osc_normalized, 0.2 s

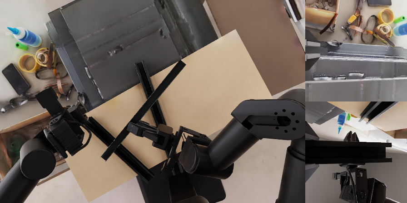R 348 57 174, 63 77 -7, -10 17 98, 37. L 469 241 87, 37 6 -93, 17 -98 0, 13. Camera 401 -39 910, 0 2 -100, -33 -94 -2

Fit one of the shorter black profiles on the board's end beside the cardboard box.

[0.000, 0.000, 0.000, 0.000, 0.000, 0.000, 1.00, 0.000, 0.000, 0.000, 0.000, 0.000, 0.000, 0.73]
